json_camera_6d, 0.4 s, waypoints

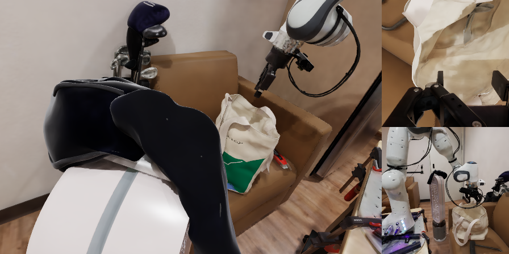R 254 -135 746, -32 74 59, -29 52 -80, 65. Camera 482, 9 -80 -59
{"arm": {"position": [0.254, -0.135, 0.746], "rotation": [0.904, 0.425, -0.046, -0.287, 0.523, -0.803], "gripper": 0.065}}

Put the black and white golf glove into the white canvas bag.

{"arm": {"position": [0.269, -0.162, 0.725], "rotation": [0.911, 0.412, -0.025, -0.262, 0.530, -0.807], "gripper": 0.064}}
